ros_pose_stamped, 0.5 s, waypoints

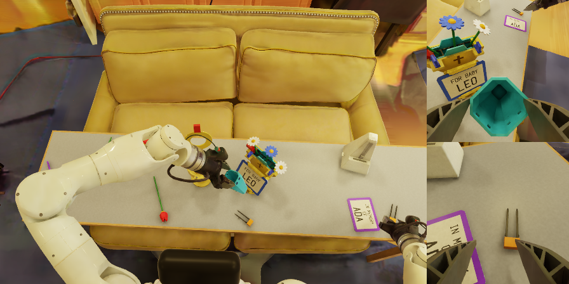R 312 -690 269, 66 -19 -73, -29 -96 -2, 44. L 389 -68 467, -3 -67 -74, -94 -23 24, 62. Camera 12 -34 1450, 46 2 -89, 4 -100 -1
right_pose: {position: {x: 0.3116, y: -0.6898, z: 0.2687}, orientation: {x: 0.919, y: -0.142, z: 0.366, w: 0.045}}
right_gripper: {position: 0.0441}
left_pose: {position: {x: 0.3892, y: -0.0683, z: 0.4672}, orientation: {x: 0.759, y: -0.543, z: 0.196, w: 0.301}}
left_gripper: {position: 0.0620}

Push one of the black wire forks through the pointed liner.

right_pose: {position: {x: 0.2988, y: -0.7082, z: 0.2507}, orientation: {x: 0.915, y: -0.187, z: 0.350, w: 0.074}}
right_gripper: {position: 0.0438}
left_pose: {position: {x: 0.3896, y: -0.0694, z: 0.4677}, orientation: {x: 0.754, y: -0.545, z: 0.199, w: 0.307}}
left_gripper: {position: 0.0207}
